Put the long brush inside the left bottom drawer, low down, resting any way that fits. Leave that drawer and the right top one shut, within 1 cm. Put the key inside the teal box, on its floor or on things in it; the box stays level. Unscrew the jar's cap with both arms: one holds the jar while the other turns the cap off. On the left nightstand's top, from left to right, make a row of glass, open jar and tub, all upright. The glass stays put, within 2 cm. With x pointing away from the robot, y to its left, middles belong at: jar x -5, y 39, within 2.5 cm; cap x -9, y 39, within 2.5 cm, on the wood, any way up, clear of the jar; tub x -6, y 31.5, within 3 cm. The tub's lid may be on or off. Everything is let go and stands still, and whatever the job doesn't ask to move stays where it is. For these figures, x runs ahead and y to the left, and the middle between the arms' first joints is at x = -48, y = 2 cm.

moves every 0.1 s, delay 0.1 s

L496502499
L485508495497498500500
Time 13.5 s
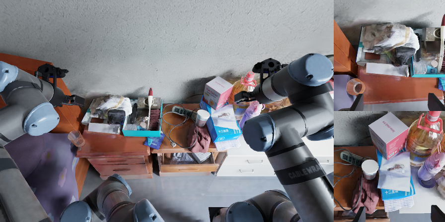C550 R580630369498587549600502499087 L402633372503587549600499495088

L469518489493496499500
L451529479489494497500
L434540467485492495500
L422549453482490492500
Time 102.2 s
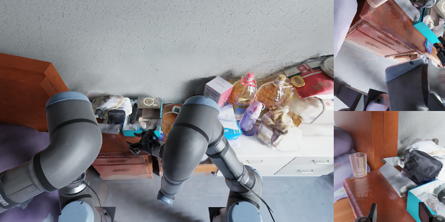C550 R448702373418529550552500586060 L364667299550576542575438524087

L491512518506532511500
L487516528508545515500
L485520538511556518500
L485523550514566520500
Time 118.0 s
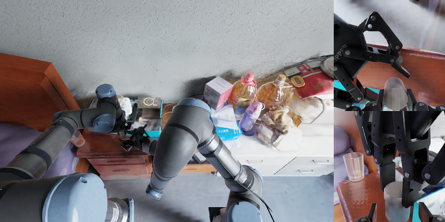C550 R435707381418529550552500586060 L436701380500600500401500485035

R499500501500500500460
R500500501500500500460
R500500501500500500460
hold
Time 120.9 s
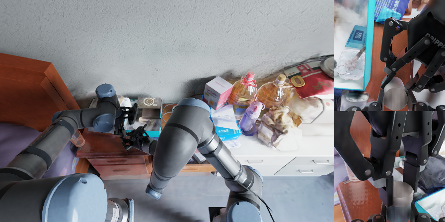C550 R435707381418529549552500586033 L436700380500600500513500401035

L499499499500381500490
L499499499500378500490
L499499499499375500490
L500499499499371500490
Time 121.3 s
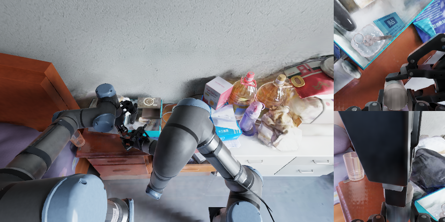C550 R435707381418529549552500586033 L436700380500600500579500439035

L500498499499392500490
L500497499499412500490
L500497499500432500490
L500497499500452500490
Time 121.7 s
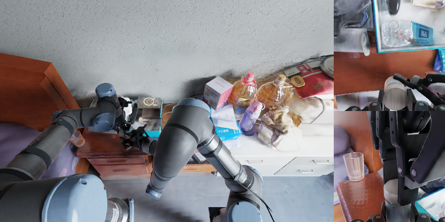C550 R435707381418529549552500586033 L436700380500600500600500505035

L500497499500471500490
L500498499500485500490
L500499499500493500490
hold
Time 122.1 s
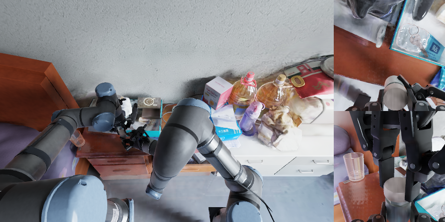C550 R435707381418529549552500586033 L436699380500600500596500527035

hold
hold
hold
L501495500
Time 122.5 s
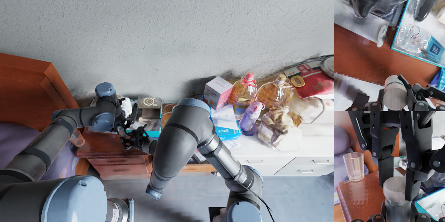C550 R435707381418529549552500586033 L436699380500600500596500529035

L501489501
L501483502
L501478504
L501479505
L502481509
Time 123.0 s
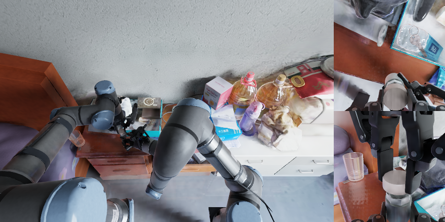C550 R435707381418529550552500586033 L436696380500600500596500529035

L503484513
L504486517
L504488520
L505488522
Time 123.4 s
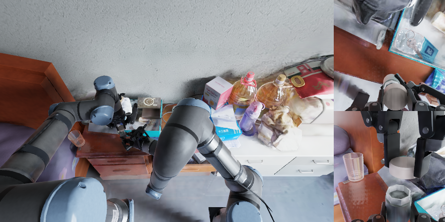C550 R435707381418529550552500586033 L437692382500600500596500529035

L505488523
L505489521
R494502501 L505491520
R489504501 L505492520
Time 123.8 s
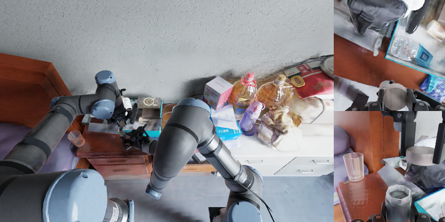C550 R435707381418529549552500586033 L438689387500600500596500529035

R483505502 L505492521
R480508502 L505492522
R483507501 L504494518
R482507501 L503496513
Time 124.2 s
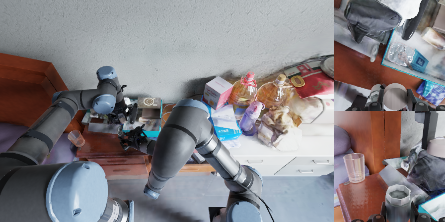C550 R431707381418529549552500586033 L439687392500600500596500529035

R481507501 L501497508
R480508502 L501498504
R478508502 L500499502
R477509502
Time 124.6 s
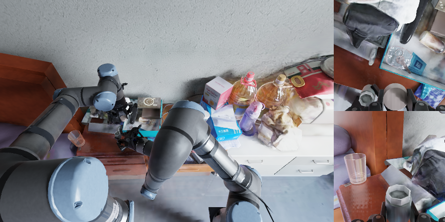C550 R427708381418529549552500586033 L439686394500600500596500529035

R476509502
R478508502
R478508502
R478508502
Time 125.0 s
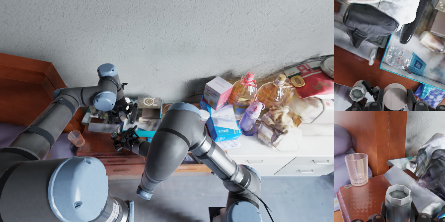C550 R421710381418529549552500586033 L439686394500600500596500529035

R477509502
R477509501
R476509501
R476509501
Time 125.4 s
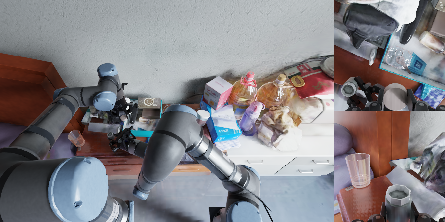C550 R416711382418529549552500586033 L439686394500600500596500529035

R476509502
R481508502
R482509502
R482510502
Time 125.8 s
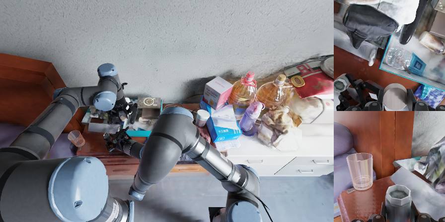C550 R410713382418529549552500586033 L439686395500600500596500529035

R481512502
R480513503
R479514503
R479514503
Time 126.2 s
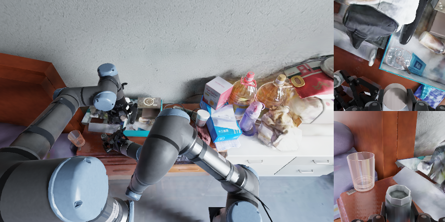C550 R406715382418529549552500586033 L439686395500600500596500529035

R480514503
R482516504
R484518504
R485520505
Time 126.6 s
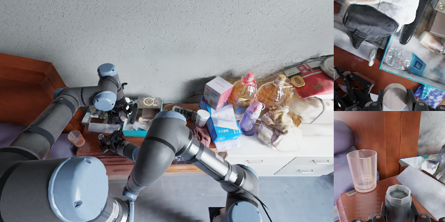C550 R401718383418529549552500586033 L439686395500600500596500529035

R486522505
R488520505
R490520504
R491520504
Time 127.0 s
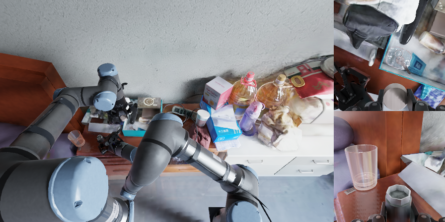C550 R397722384418529549552500586033 L439686395500600500596500529035

R493520503
R495519502
R497515501
R499510501
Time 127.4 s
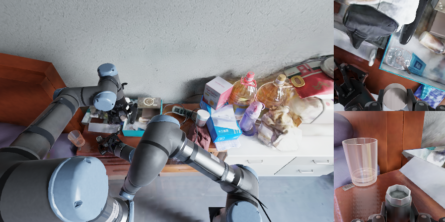C550 R395726385418529549552500586033 L439686395500600500596500529035

R500507500
R500504500
R500503500500500500514
R500502500500500500513
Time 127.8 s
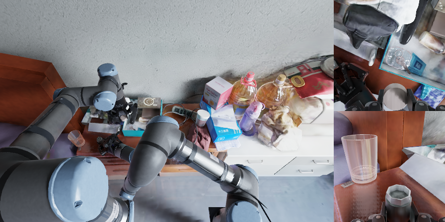C550 R395728385418529549552500586033 L439686394500600500596500529035

R500502500500500500513
R501502500500500500513
R501502500500500500513
R501502500
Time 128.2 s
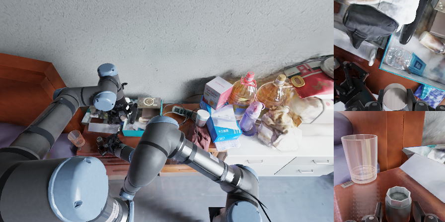C550 R395728385418529549551500586046 L439686394500600500596500529035

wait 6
R505499497
R509497494
R514495491
R516494489
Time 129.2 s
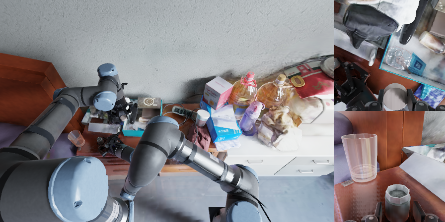C550 R396728384418529549551500586046 L439686394500600500596500529035

R517492486499500500500
R517490485498501500500
R517489484497501501500
R517489484496501501500
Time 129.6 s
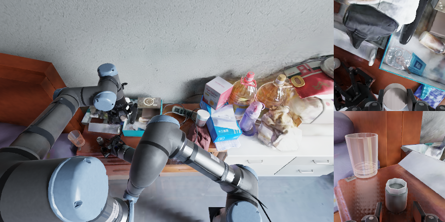C550 R401728382418530549552500586046 L439686394500600500596500529035

R517490483496501501500
R516490483496501501500
R514491485496501501500
R514490485496501501481
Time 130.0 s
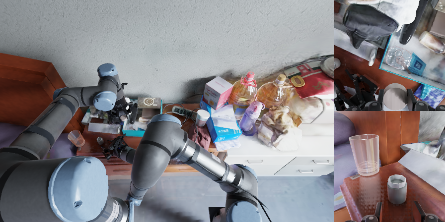C550 R405726378419531549552503585046 L439686394500600500596500529035

R514490484495501501481
R514490484495502501481
R515490483494502501490
R515490482494502501490
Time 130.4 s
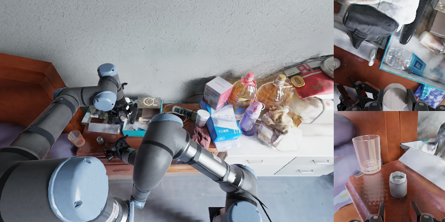C550 R409724374419533548553507584032 L439686394500600500596500529035

R515490482494502501500
R515490482494502501500
R515490482494502501483
R514491483495501501483
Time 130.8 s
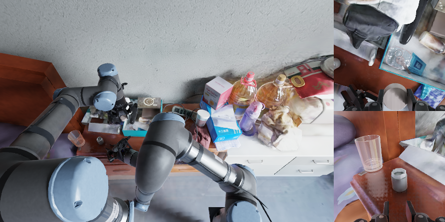C550 R413722370420536548555512583027 L439686394500600500596500529035

R513491484495501501482
R512492485495501501490
R511492486496501501490
R510492488496501501500
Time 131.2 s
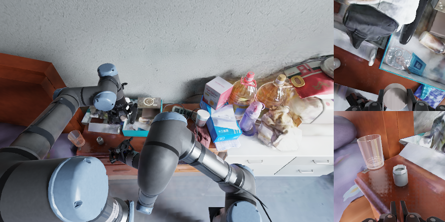C550 R417721366420537547556515582010 L439686394500600500596500529035

R509493489496501501500
R508493490497501501500
R507494491497501501500
R506494492
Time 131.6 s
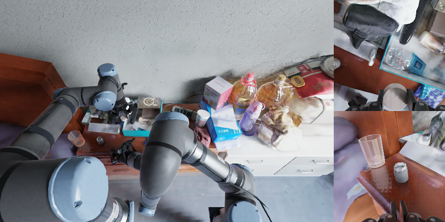C550 R419720364420538547556518581009 L439686394500600500596500529035

R506494492498501501490
R505494493498501501490
R505495494498501501490
R504495494
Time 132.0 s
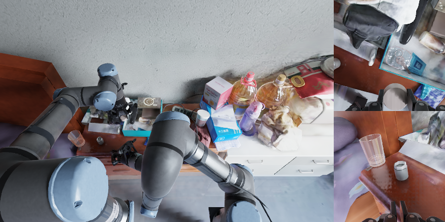C550 R420719362421539547557520580007 L439686394500600500596500529035

R504495495498500501495
R503496495
R503496496
R502496496
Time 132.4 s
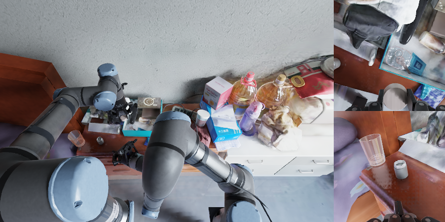C550 R422719361421540546557521579000 L439686394500600500596500529035

R502496496499500500500
R501496496
R501496496
R502496496499501500500
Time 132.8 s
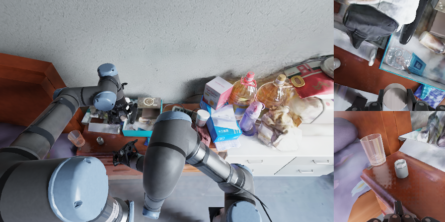C550 R422718361421540546557522579000 L439686394500600500596500529035

R502496496
R502496497
R502497497499500501500
R502497497
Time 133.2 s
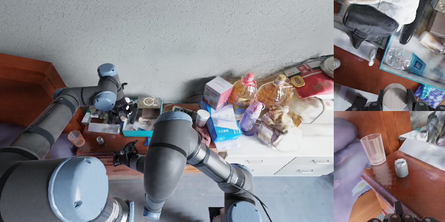C550 R423718360421541546557522579000 L439686394500600500596500529035

R501497497
R501497497
R500497498
R500497498
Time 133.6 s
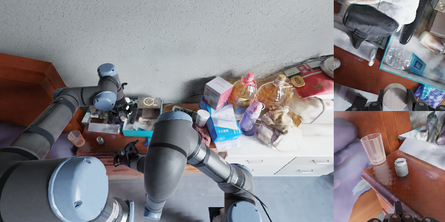C550 R424718359421541546557523579000 L439686394500600500596500529035

R499497499
R499497499
R499497499
R499497499
R499497499
R499497499
R499498500
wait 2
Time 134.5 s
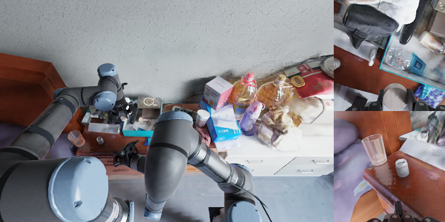C550 R424717359421540546557523579000 L439686394500600500596500529035

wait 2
R501505499498501499500
R506516494495503496500
R513534488491506492500
R525553480486509486500
R538571472483513481500
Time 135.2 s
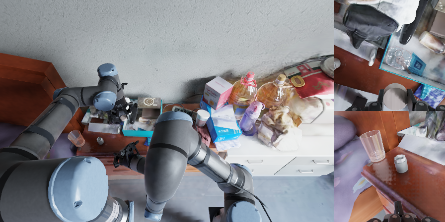C550 R425721358423544546559524577000 L439686394500600500596500529035

R554584466481517476500
R571591463482521473500
R588591463484525470500
R573569472489520476500
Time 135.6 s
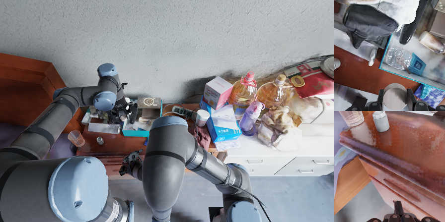C550 R436739351439564546573523565000 L439686394500600500596500529035

R584563475493521475500
R592554479498521475500
R602547483502522474500
R608538487506522474500
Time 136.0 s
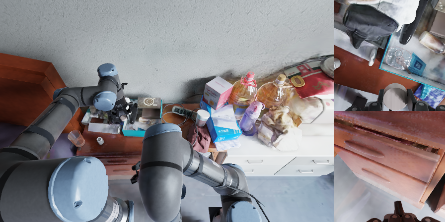C550 R456756345463578550587509549000 L439686394500600500596500529035

R606527493509520476500
R596516498511517479500
R580508502511513483500
R560503503510509488500
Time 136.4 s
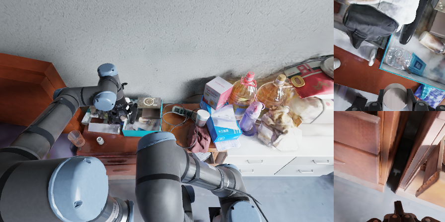C550 R481764343488580559594489533000 L439686394500600500596500529035

R539500503507505492500
R523499502505503495500
R512499501502501497500
R507500501
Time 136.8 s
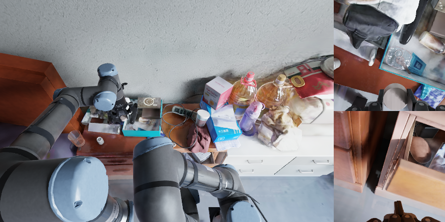C550 R492764344498576565594480527000 L439686394500600500596500529035

R503500501
hold
hold
R501500506
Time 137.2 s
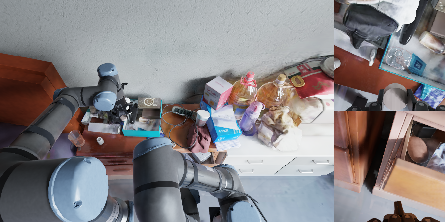C550 R493764344499576565594478527000 L439686394500600500596500529035

R501500512
R501500518
R502500522
R502500520
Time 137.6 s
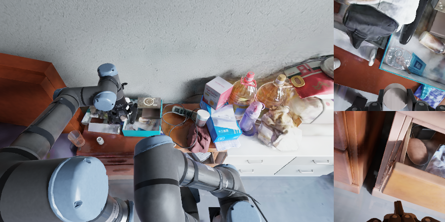C550 R493764346499576565594478527000 L439686394500600500596500529035

R502500521
R501500521
R501500523
R501500524
